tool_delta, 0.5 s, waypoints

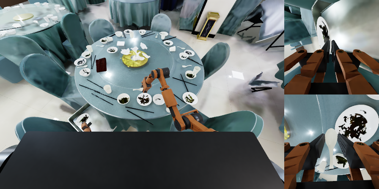R 11 707 510, -19 92 34, 19 37 -91, 32. L -567 986 277, -55 69 48, 48 72 -49, 4. Base. Camera 823, 1 84 54, 100 -1 0

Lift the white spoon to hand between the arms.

R498501500500500500489 L494542546496499499496 B500500500
